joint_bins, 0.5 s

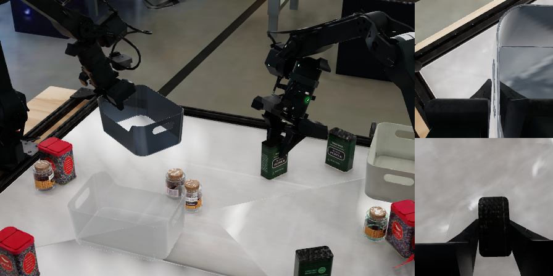R joints -37 125 96 -66 -26 -96, 181 -98 59, -40 22 -89, 53 85 -3, 32. L joints 68 86 43 -26 6 8, 277 326 43, 29 -24 -93, -53 -85 6, 2. Camera -969 -361 762, 81 30 -50, 34 -94 0

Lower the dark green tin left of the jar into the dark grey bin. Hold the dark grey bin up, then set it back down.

129 123 145 107 129 130 0 128 116 145 99 128 128 0
